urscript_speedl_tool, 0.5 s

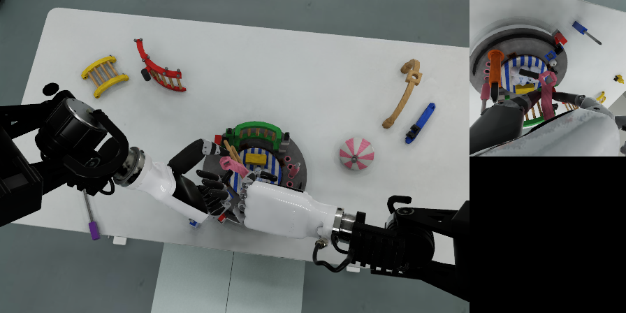R 23 639 111, -31 90 31, -95 -29 -11, 11, tips -25 138 199, -32 169 214, -39 127 163, -60 130 156, -82 134 150. L -21 561 160, 69 37 62, 13 78 -61, 34, tips 28 112 189, 30 182 200, 37 127 148, 58 132 142, 80 136 135. Camera 773, -1 96 29, 100 1 0

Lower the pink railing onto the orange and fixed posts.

speedl(in_tool([0.000, 0.000, 0.000, 0.00, 0.00, 0.00]), a=5) # right
rq_move(255) # right
set_thumb([0.000, 0.000, 0.000]) # right
set_index([0.000, 0.000, 0.000]) # right
set_middle([0.000, 0.000, 0.000]) # right
set_ring([0.000, 0.000, 0.000]) # right
set_little([0.000, 0.000, 0.000]) # right
speedl(in_tool([-0.001, 0.000, -0.020, 0.00, 0.00, 0.01]), a=5) # left
rq_move(144) # left
set_thumb([0.000, 0.000, 0.000]) # left
set_index([0.000, 0.000, 0.000]) # left
set_middle([0.000, 0.000, 0.000]) # left
set_ring([0.000, 0.000, 0.000]) # left
set_little([0.000, 0.000, 0.000]) # left
